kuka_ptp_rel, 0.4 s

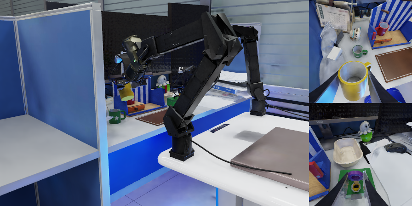R joints 41 99 38 31 62 29, 372 -183 100, 87 -41 -27, -43 -90 0, 27. L joints -2 54 40 -24 10 10, 306 261 174, 74 -21 -64, -28 -96 0, 52. Camera -442 910 365, 65 -71 -25, -74 -68 0

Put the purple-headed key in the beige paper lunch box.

R: PTP_REL {A1 -5.68, A2 -5.26, A3 7.71, A4 -16.55, A5 -10.93, A6 -1.82}
R: GRIP(14.2)
L: GRIP(38.9)
